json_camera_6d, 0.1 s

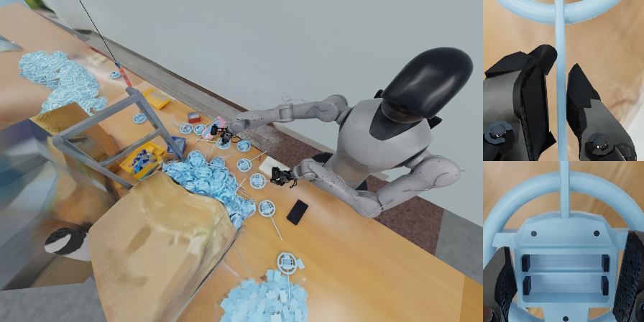R -136 -141 1296, -49 38 78, 13 -85 50, 56. L 197 124 1145, -70 32 63, 6 -86 50, 5. Camera 1143, 0 -51 -86
{"right": {"position": [-0.136, -0.141, 1.296], "rotation": [-0.859, -0.352, -0.372, 0.133, -0.854, 0.502], "gripper": 0.056}, "left": {"position": [0.197, 0.124, 1.145], "rotation": [-0.709, -0.392, -0.586, 0.060, -0.862, 0.504], "gripper": 0.005}}

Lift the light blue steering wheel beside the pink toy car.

{"right": {"position": [-0.134, -0.142, 1.296], "rotation": [-0.859, -0.352, -0.370, 0.135, -0.855, 0.501], "gripper": 0.016}, "left": {"position": [0.197, 0.124, 1.145], "rotation": [-0.709, -0.392, -0.586, 0.059, -0.862, 0.504], "gripper": 0.000}}
